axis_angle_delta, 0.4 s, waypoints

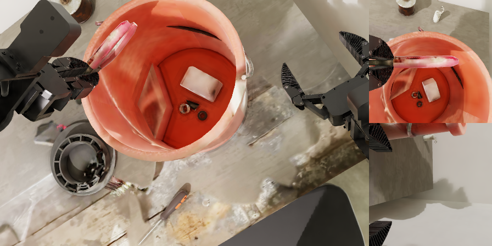R 477 -221 148, 95 15 -27, 16 -99 1, 105. L 523 150 313, 29 -16 -95, -90 -38 -21, 9. Camera 284 -104 855, 19 21 -96, -30 -92 -26

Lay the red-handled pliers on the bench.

left position: 6.2 13.0 -1.8; rotation: 0.35 -0.93 0.12 20.3; gripper: 0.0
